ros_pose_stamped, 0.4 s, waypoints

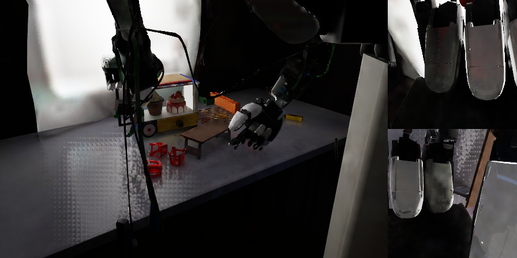R 250 39 78, 43 90 -9, -19 19 96, 34, tips 41 100 68, 43 40 74, 27 74 5, 41 73 -7, 56 69 -19. L 441 208 169, 21 -76 -61, 91 -7 40, 40, tips 34 -106 75, 36 -41 78, 19 -74 13, 33 -75 -3, 47 -74 -14. Camera -288 583 412, 73 -56 -38, -61 -79 0
right_pose: {position: {x: 0.2501, y: 0.0388, z: 0.0779}, orientation: {x: 0.069, y: 0.735, z: 0.634, w: 0.232}}
right_gripper: {position: 0.0336}
right_thumb: {thumb_x: 0.0410, thumb_y: 0.0998, thumb_z: 0.0683}
right_index: {index_x: 0.0426, index_y: 0.0401, index_z: 0.0740}
right_middle: {middle_x: 0.0270, middle_y: 0.0739, middle_z: 0.0047}
right_ring: {ring_x: 0.0413, ring_y: 0.0726, ring_z: -0.0071}
right_little: {little_x: 0.0563, little_y: 0.0690, little_z: -0.0189}
left_pose: {position: {x: 0.4406, y: 0.2077, z: 0.1692}, orientation: {x: 0.711, y: 0.548, z: -0.166, w: 0.408}}
left_gripper: {position: 0.0399}
left_thumb: {thumb_x: 0.0336, thumb_y: -0.1058, thumb_z: 0.0747}
left_index: {index_x: 0.0364, index_y: -0.0406, index_z: 0.0779}
left_middle: {middle_x: 0.0192, middle_y: -0.0739, middle_z: 0.0130}
left_ring: {ring_x: 0.0326, ring_y: -0.0751, ring_z: -0.0025}
left_little: {little_x: 0.0468, little_y: -0.0744, little_z: -0.0144}

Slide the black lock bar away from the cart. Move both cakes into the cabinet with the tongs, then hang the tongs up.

right_pose: {position: {x: 0.2781, y: 0.0270, z: 0.0708}, orientation: {x: 0.263, y: 0.721, z: 0.563, w: 0.305}}
right_gripper: {position: 0.0393}
right_thumb: {thumb_x: 0.0411, thumb_y: 0.0997, thumb_z: 0.0683}
right_index: {index_x: 0.0426, index_y: 0.0408, index_z: 0.0738}
left_pose: {position: {x: 0.5015, y: 0.2384, z: 0.1403}, orientation: {x: 0.539, y: 0.657, z: -0.248, w: 0.465}}
left_gripper: {position: 0.0375}
left_thumb: {thumb_x: 0.0336, thumb_y: -0.1053, thumb_z: 0.0746}
left_index: {index_x: 0.0365, index_y: -0.0415, index_z: 0.0776}
